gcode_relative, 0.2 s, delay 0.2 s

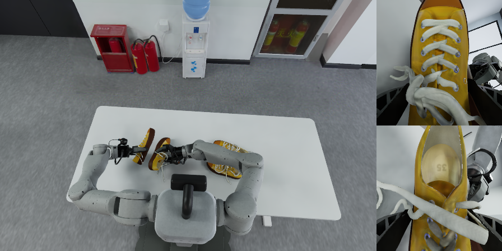R 353 188 121, -6 94 -35, 27 35 90, 75. L 391 275 115, 27 -92 -29, -24 -35 90, 77. Camera -144 -1 1321, 52 2 -86, 6 -100 2

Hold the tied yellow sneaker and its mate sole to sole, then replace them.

T1 G91 G1 X-3.1 Y2.9 Z-6.4 A-5.7 B2.9 C-3.3 S34.2
T2 G91 G1 X8.6 Y2.4 Z-6.0 A5.5 B-3.4 C-3.6 S36.4
